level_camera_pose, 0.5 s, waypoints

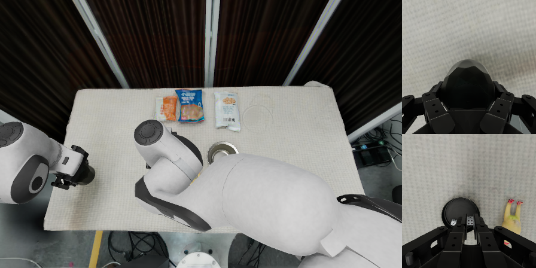R -109 789 214, 1 100 1, 100 -1 3, 10. L -415 776 199, 1 100 0, -27 0 -96, 68. Camera 878, 1 91 41, 100 -1 0
R473697303501600501600499503010 L396694300501600500473500404068

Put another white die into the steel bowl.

R513697315500600500600500505000 L396694300500600500473500404028
